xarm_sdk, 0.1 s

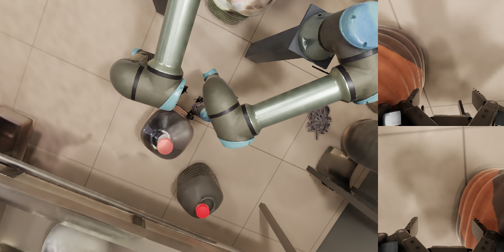R -463 -77 118, -12 20 -97, -98 14 15, 87. L -439 5 163, -12 -41 -90, 98 -19 -4, 87. Camera -314 85 1531, -18 -14 -97, 43 -90 5
right.set_servo_cartesian([-463.2, -76.9, 117.6, 171.5, 10.6, -99.6])
right.set_gripper_position(843)
left.set_servo_cartesian([-439.1, 4.7, 163.0, -177.4, 25.4, 80.0])
left.set_gripper_position(840)

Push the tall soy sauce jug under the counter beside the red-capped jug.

right.set_servo_cartesian([-475.3, -73.0, 126.8, 170.6, 10.9, -99.7])
right.set_gripper_position(850)
left.set_servo_cartesian([-453.4, 5.1, 172.1, -176.3, 25.8, 80.3])
left.set_gripper_position(845)
